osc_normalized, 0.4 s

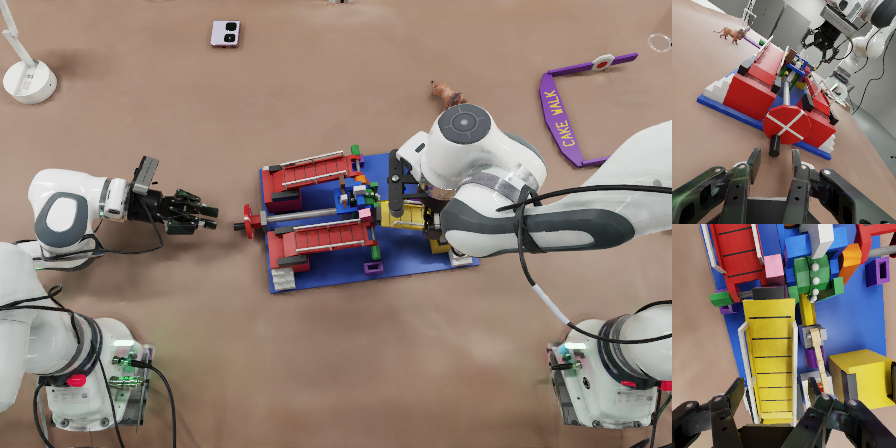R 269 -167 131, 2 -3 -100, 100 -2 2, 74. L 282 303 61, -8 -94 -35, -85 -12 52, 38. Camera -94 15 1027, 35 1 -94, 1 -100 -1

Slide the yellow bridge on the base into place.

[-0.002, -0.004, 0.001, 0.000, 0.000, 0.000, -0.74, -0.002, -0.003, -0.002, 0.000, 0.000, 0.000, 0.12]
